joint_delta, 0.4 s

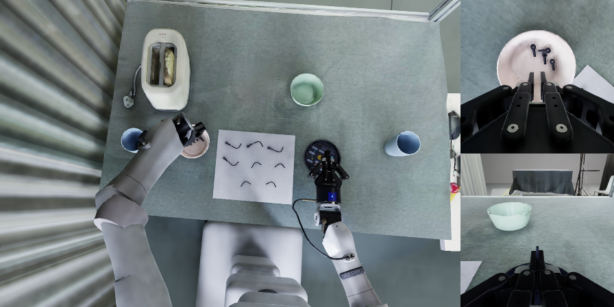R joints -6 -4 24 -71 74 20 -10, 466 -178 60, 99 -2 -17, -2 -100 0, 4. L joints -75 27 -112 -51 59 41 -35, 482 271 73, 5 -7 -100, 59 -80 9, 11. Camera 298 130 1049, 15 1 -99, 6 -100 0

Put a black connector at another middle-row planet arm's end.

R500500500500500500500496 L499485483528482484477499
